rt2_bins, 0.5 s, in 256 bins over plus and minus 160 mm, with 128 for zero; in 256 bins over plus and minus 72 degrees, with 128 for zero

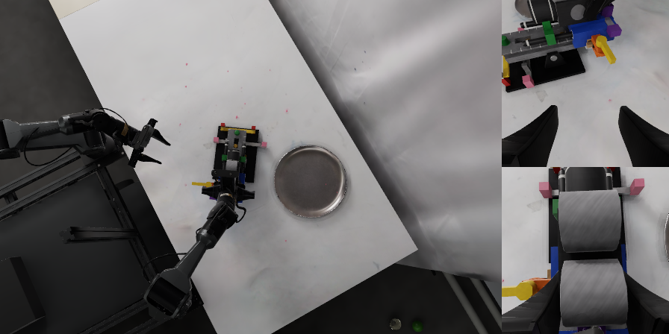R 330 -52 133, 28 42 -86, 83 -56 -1, 48. L 182 141 165, 47 -61 -64, -79 -61 0, 59. Camera 310 -223 1442, 8 14 -99, 88 -48 0

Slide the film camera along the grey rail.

0 134 136 129 129 128 128 168 128 128 128 128 128 128 101
